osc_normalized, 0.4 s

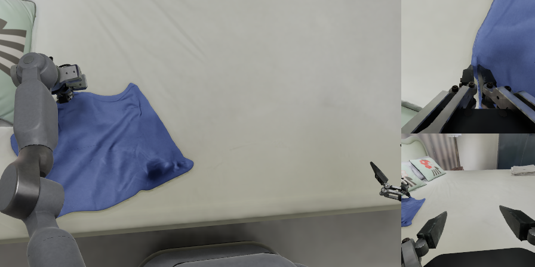R 304 -448 287, 88 39 -25, 40 -92 -1, 88. L 639 382 19, 17 -4 -98, -98 -11 -17, 9. Camera 115 25 1357, 26 -2 -97, -9 -100 0

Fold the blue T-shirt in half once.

[0.000, 0.000, 0.000, 0.000, 0.000, 0.000, -1.00, 0.003, -0.003, 0.003, 0.002, -0.004, 0.001, 1.00]
